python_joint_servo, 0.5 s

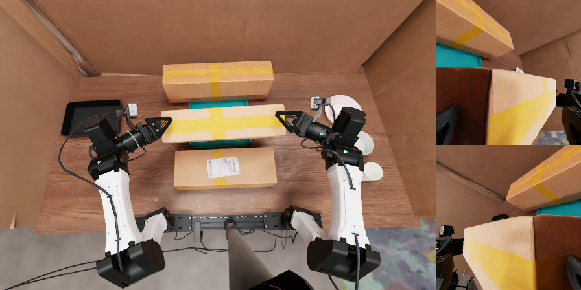R joints -15 67 59 -25 -64 28, 328 -180 324, 60 77 -24, 30 -49 -82, 94. L joints 21 67 60 -32 66 -23, 317 210 317, 63 -74 -26, -22 -49 84, 94. Camera 30 35 900, 33 0 -94, -2 -100 -1
right.servo_j([-0.270, 1.173, 1.034, -0.434, -1.119, 0.490])
right.gripper.move(0.094)
left.servo_j([0.373, 1.174, 1.050, -0.566, 1.149, -0.409])
left.gripper.move(0.094)

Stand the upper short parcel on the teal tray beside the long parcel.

right.servo_j([-0.153, 1.410, 0.981, 0.104, -1.364, 0.557])
left.servo_j([0.280, 1.381, 0.994, -0.067, 1.418, -0.437])
